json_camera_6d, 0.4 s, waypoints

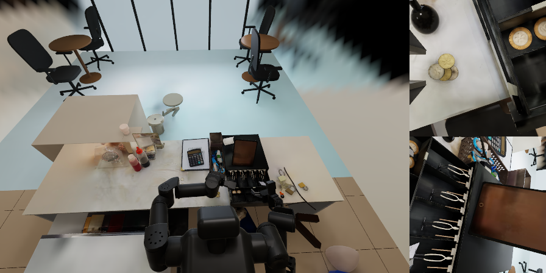R 351 331 1130, -26 -26 93, 95 -25 19, 107. L 74 379 1215, 1 64 77, -31 73 -61, 32. Camera 1243, 0 -64 -77
{"right": {"position": [0.351, 0.331, 1.130], "rotation": [-0.179, -0.932, -0.315, 0.949, -0.248, 0.194], "gripper": 0.107}, "left": {"position": [0.074, 0.379, 1.215], "rotation": [0.951, 0.234, -0.201, -0.308, 0.733, -0.606], "gripper": 0.032}}

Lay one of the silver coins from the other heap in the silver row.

{"right": {"position": [0.351, 0.331, 1.130], "rotation": [-0.179, -0.932, -0.315, 0.949, -0.248, 0.194], "gripper": 0.107}, "left": {"position": [0.086, 0.379, 1.215], "rotation": [0.947, 0.244, -0.210, -0.322, 0.727, -0.606], "gripper": 0.032}}
